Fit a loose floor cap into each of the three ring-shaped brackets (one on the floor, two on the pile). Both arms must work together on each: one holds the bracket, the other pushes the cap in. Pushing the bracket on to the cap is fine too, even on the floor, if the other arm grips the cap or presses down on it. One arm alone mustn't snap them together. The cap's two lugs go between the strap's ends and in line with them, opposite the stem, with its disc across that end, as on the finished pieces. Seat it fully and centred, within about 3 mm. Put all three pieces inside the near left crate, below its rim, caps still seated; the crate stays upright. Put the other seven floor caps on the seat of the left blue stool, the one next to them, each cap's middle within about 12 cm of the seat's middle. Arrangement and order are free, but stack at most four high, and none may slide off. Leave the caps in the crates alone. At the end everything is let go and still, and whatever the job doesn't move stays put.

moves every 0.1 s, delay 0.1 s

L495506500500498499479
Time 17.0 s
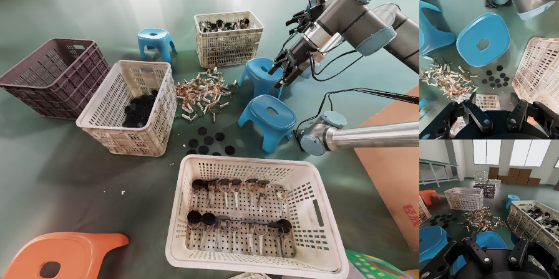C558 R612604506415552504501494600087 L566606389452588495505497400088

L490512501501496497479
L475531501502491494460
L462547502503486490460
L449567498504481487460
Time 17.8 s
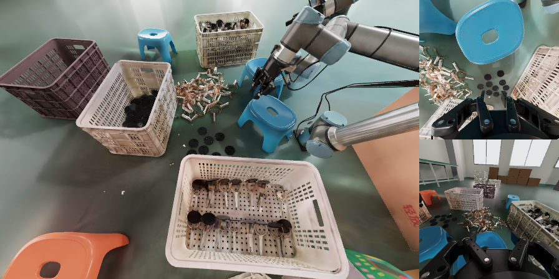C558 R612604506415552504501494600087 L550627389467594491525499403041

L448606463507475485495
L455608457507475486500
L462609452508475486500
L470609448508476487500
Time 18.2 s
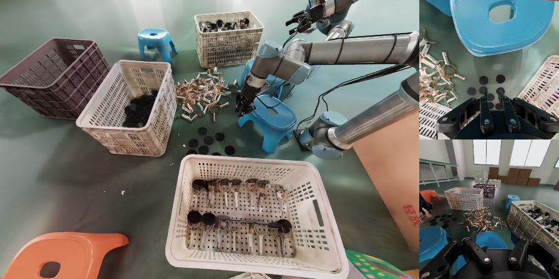C558 R612604506415552504501494600087 L537652381481598491544500410031

L477610445509476487500
L484605445509477488500
L489601446508478489500
L493582455507482491500
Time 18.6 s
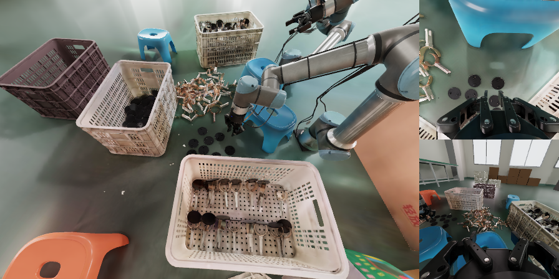C558 R612604506415552504501494600087 L531678368493600495561501421031

L496565464505486493500
L498543476503491496500
L499525485502494498500
L499513492501497499500
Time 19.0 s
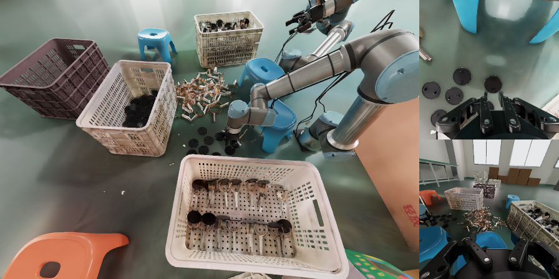C558 R612604506415552504501494600087 L529694359500600499571500429031

L499506496
L500503498
L500502499
hold
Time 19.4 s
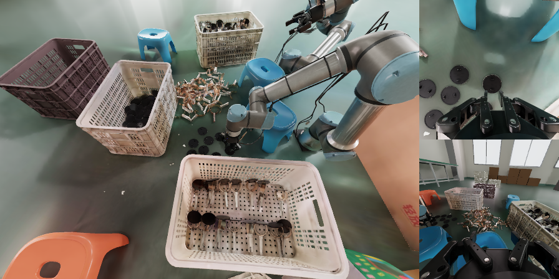C558 R612604506415552504501494600087 L529697357500600500572500431031

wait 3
L499505500
L499511500
L499520499
L500528499
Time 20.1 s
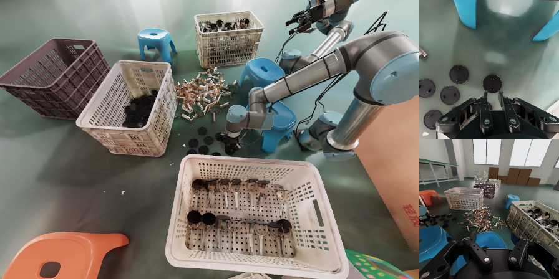C558 R612604506415552504501494600087 L529698357500600500572500431031

L501528499
L501525499
L501519500500500500495
L501514500500500500495
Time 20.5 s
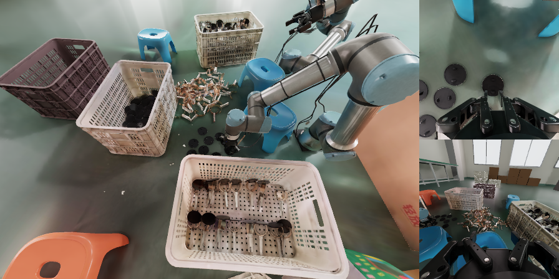C558 R612604506415552504501494600087 L529704357500600500572500431031

L501509500500500500469
L501505500500500500469
L501502500500500500471
L501501500500500500474
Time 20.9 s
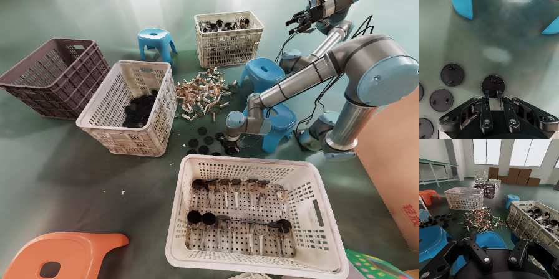C558 R612604506415552504501494600087 L529707357500600500572500431023

L501500500500501500481
L501500500500501500491
L501500500500501500491
L501491500500500499491
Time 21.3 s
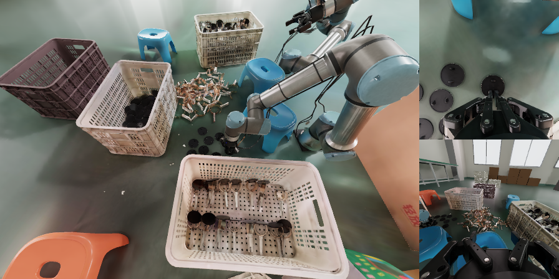C558 R612604506415552504501494600087 L529707357500600500572500431009

L501482500
L502457501
L501433502
L505411505
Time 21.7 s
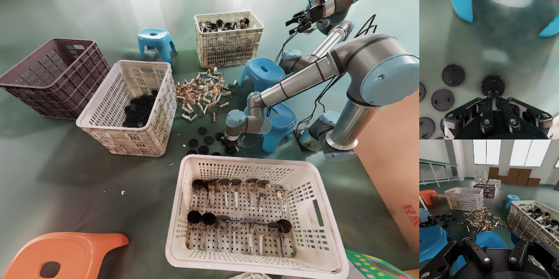C558 R612604506415552504501494600087 L529703357501600500572499431009

L509395509
L517388516
L525385522
L538391533
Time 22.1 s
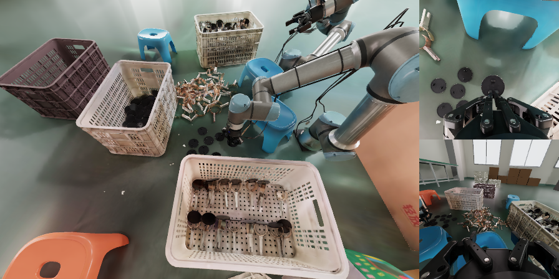C558 R612604506415552504501494600087 L531680359501600500572499431009

L549398542
L562415554
L572431562
L581453570
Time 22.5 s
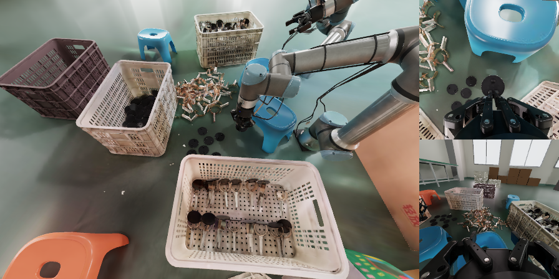C558 R612604506415552504501494600087 L542656369501600500572499431009

L588472574
L591487576
L593497577
L593504577
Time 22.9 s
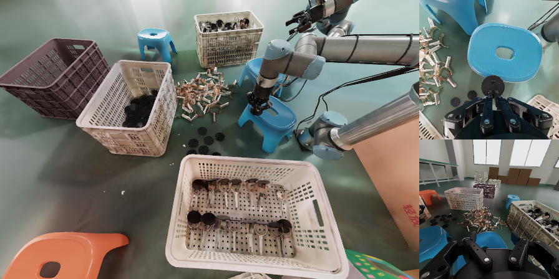C558 R612604506415552504501494600087 L562647387501600500572500431009

L592509577
L580513566
L569516556
L548521538
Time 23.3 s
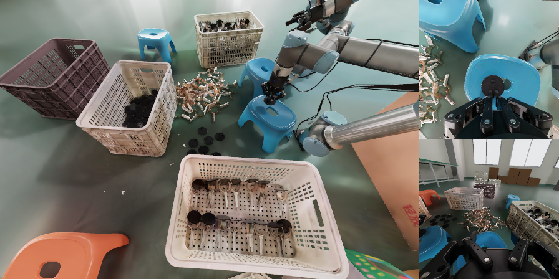C558 R612604506415552504501494600087 L583649405500600500572500431009

L531525523
L517525513
L508523506
L504517503500501501523
